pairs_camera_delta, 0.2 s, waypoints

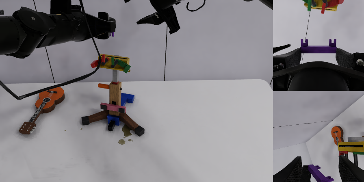R 0 -189 665, -65 16 74, 50 83 26, 49. L -90 -155 658, 43 -26 87, -90 -11 41, 71. Camera 618, 0 -78 -62

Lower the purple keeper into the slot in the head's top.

R: grip=+1 | L: position x=+27 y=+3 z=+49 rotation rx=+3.8 ry=-10.1 rz=+0.6 grip=-41
